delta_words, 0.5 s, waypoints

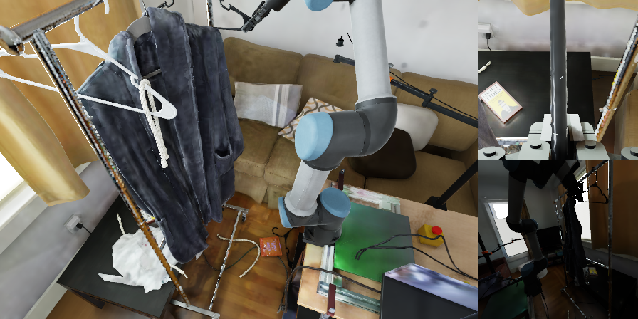R 28 340 926, -65 74 18, 26 0 97, 7. Camera 1780, 0 74 68, 100 0 0

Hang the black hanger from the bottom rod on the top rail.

R right 1 up 1 near 1 tipaway 0 open 24
